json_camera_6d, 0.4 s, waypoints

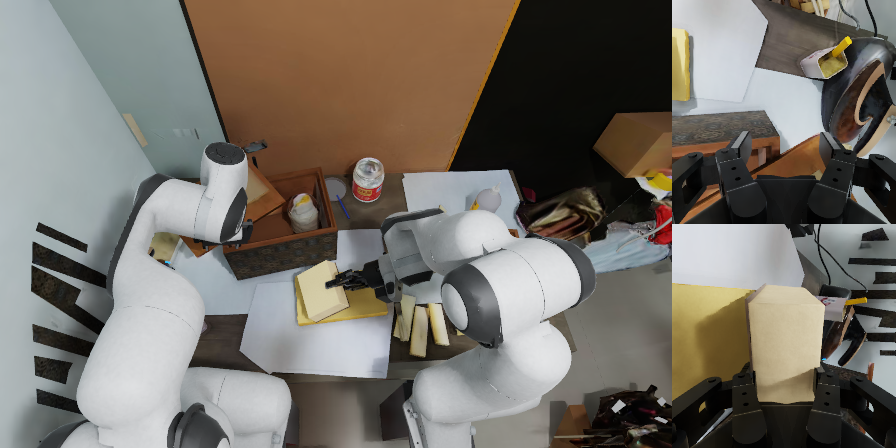R -3 182 1104, -89 32 34, -44 -34 -83, 43. L -283 50 940, -26 54 80, -94 4 -34, 62. Camera 1165, 1 -51 -86
{"right": {"position": [-0.003, 0.182, 1.104], "rotation": [0.156, 0.885, -0.438, -0.438, -0.335, -0.834], "gripper": 0.043}, "left": {"position": [-0.283, 0.050, 0.940], "rotation": [0.217, 0.838, -0.501, -0.941, 0.043, -0.335], "gripper": 0.062}}

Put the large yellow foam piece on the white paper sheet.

{"right": {"position": [-0.005, 0.188, 1.117], "rotation": [0.158, 0.888, -0.432, -0.451, -0.325, -0.831], "gripper": 0.067}, "left": {"position": [-0.283, 0.050, 0.940], "rotation": [0.219, 0.837, -0.502, -0.941, 0.044, -0.336], "gripper": 0.062}}
